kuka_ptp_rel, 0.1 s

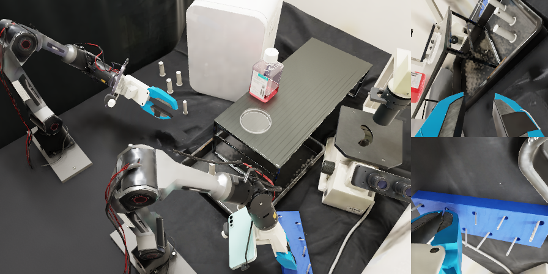R joints -36 86 -46 -25 35 -16, 232 -539 40, 17 -41 -90, 74 65 -16, 2. L joints 9 91 -32 91 -65 161, 314 18 135, 33 -88 -35, -53 13 -84, 30. Camera -108 -562 904, 44 44 -79, 71 -71 0

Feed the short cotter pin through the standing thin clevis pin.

R: PTP_REL {A1 -0.04, A2 -0.54, A3 -1.10, A4 0.81, A5 1.48, A6 -1.07}
R: GRIP(0.0)
L: GRIP(30.6)
